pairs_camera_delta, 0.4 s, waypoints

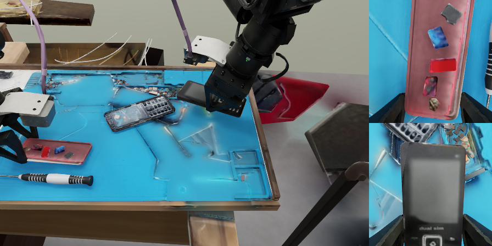R 62 -51 537, -34 50 79, 40 -69 61, 53. L -285 41 504, 28 71 64, 4 66 -75, 52. Camera 429, 2 -66 -75

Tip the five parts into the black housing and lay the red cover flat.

R: position x=+2 y=+5 z=-11 rotation rx=-0.4 ry=-4.3 rz=-2.0 grip=-7 | L: position x=+10 y=-17 z=+14 rotation rx=+4.9 ry=+2.0 rz=-2.4 grip=-6
